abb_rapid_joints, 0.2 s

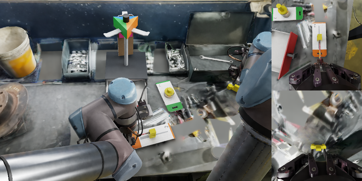R joints 62 -65 107 -146 -92 10, 619 -503 59, 20 -15 -97, 61 79 0, 40. L joints 35 -80 125 -137 -91 -160, 370 0 50, 1 -4 -100, -97 -26 0, 10. Camera 5 3 847, 59 -4 -81, -3 -100 3
T_ROB_R: MoveAbsJ [61.9,-64.9,106.5,-145.9,-92.2,10.0], vmax, fine, tool0;
T_ROB_R: g_MoveTo 39.9;
T_ROB_L: MoveAbsJ [34.6,-80.0,124.6,-137.3,-91.0,-159.8], vmax, fine, tool0;
T_ROB_L: g_MoveTo 10.0;

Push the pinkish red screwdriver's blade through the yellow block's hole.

T_ROB_L: MoveAbsJ [34.4,-79.5,124.1,-137.1,-91.0,-160.0], vmax, fine, tool0;
T_ROB_L: g_MoveTo 0.2;
